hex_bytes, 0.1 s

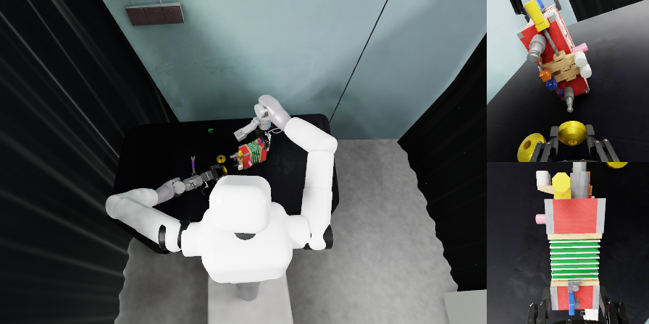R 94 1119 729, 0 100 0, -48 0 88, 60. L -105 1240 629, 80 29 52, 39 39 -83, 38. Camera 1278, 0 88 48, 100 0 0

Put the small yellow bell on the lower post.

800800800800800800BAC8057E582B81D807802FFF
